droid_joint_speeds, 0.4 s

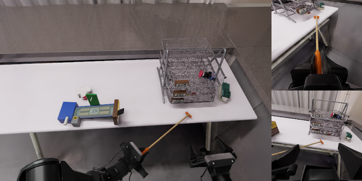R joints 5 -1 2 -4 14 -2, 185 -282 159, 97 7 -22, 10 -99 13, 100. L joints -74 108 -30 -23 -45 7, 186 -57 51, 51 -69 -51, -81 -59 -1, 15. Camera 7 -2 773, 57 -4 -82, -4 -100 1

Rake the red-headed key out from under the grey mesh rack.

[0.00, 0.00, 0.00, 0.00, 0.00, 0.00, 0.00, 0.08, 0.24, -0.03, 0.14, -0.19, -0.12, 1.00]
